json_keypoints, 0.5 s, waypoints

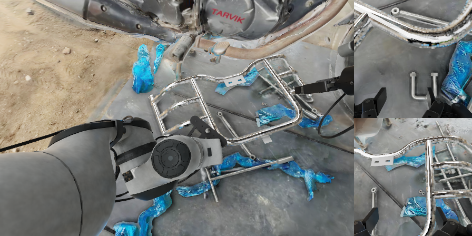R 488 -391 219, 39 38 -84, 45 -87 -18, 89. L 295 -82 53, 37 -21 -91, -57 -82 -4, 68. Camera 76 -34 697, 47 6 -88, 13 -99 0
{"right": {"points": [441.5, -436.1, 319.4, 463.9, -343.0, 228.8, 513.1, -438.5, 208.7]}, "left": {"points": [250.5, -56.7, 161.7, 269.9, -117.9, 51.1, 320.0, -45.8, 55.0]}}

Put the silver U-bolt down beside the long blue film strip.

{"right": {"points": [437.0, -436.4, 320.8, 459.5, -343.5, 230.1, 508.2, -439.2, 209.9]}, "left": {"points": [249.5, -78.2, 144.6, 268.3, -142.8, 36.0, 319.6, -71.6, 38.0]}}
